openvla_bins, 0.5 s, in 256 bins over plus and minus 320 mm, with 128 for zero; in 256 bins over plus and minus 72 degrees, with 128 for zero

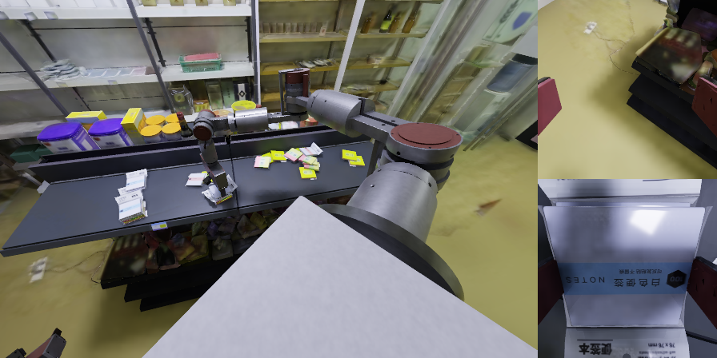R -225 40 831, -2 66 75, -57 -62 54, 76. L -722 529 574, -60 8 80, 64 -56 53, 84. Base. Head -49 49. Camera 700, 2 -67 -74

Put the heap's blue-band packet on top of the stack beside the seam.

129 128 126 128 128 127 255 128 128 128 128 128 128 255 128 128 128 128 128
